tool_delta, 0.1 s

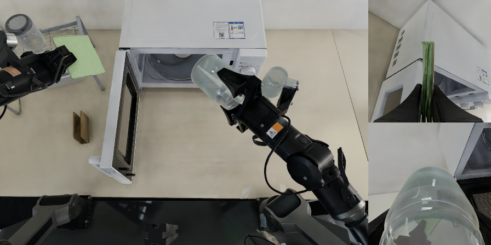R 76 474 274, -62 16 77, 5 99 -16, 74. L -273 479 354, 35 54 76, 78 -62 9, 7. Camera 866, -2 93 38, 100 2 0

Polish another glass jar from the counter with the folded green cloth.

R489480495519496509459 L487532507484503494493
